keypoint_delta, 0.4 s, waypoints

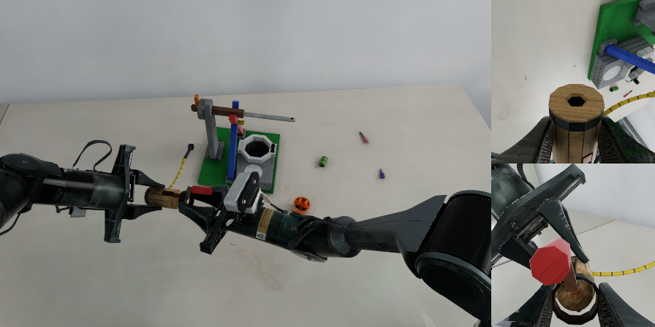R -99 528 279, -93 6 35, 36 24 90, 35. L -170 538 292, 63 72 29, 12 -46 88, 35. Camera 714, 0 83 56, 100 0 0

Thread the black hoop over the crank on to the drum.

R490502503504504509496498489 L501500500498505489500494510
